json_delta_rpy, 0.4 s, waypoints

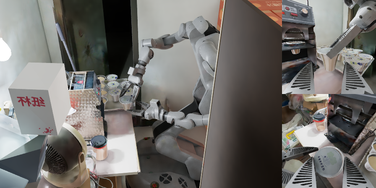R 443 -18 175, 45 51 -73, 74 -67 -1, 93. L 409 24 137, 79 -61 -11, -61 -79 1, 98. Camera 521 1568 1298, -9 -82 -56, -99 11 0

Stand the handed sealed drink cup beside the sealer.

{"right": {"position": {"x": 7.1, "y": 0.5, "z": 4.9}, "rotation": {"roll": 0.1, "pitch": -0.8, "yaw": -0.5}, "grip": 0.74}, "left": {"position": {"x": 49.8, "y": -36.9, "z": 1.0}, "rotation": {"roll": 0.4, "pitch": -0.5, "yaw": -0.1}, "grip": 0.83}}
